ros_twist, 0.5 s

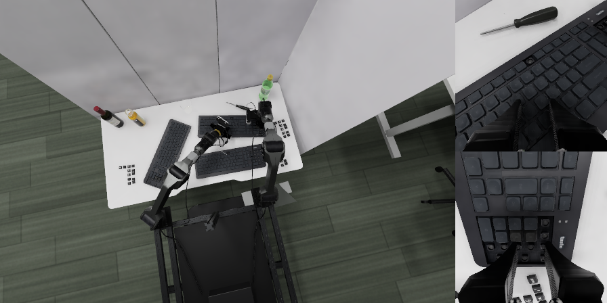R 441 -375 41, -4 0 -100, 98 -20 -4, 30. L 455 -166 26, 46 -48 -75, -72 -69 0, 32. Camera 49 -102 1230, 20 -4 -98, -19 -98 0

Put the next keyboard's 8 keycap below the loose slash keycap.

right_twist: {linear: {x: -0.002, y: 0.001, z: -0.005}, angular: {x: 0.00, y: 0.03, z: 0.00}}
right_gripper: {position: 0.031}
left_twist: {linear: {x: -0.002, y: -0.006, z: 0.008}, angular: {x: -0.01, y: 0.00, z: -0.01}}
left_gripper: {position: 0.031}
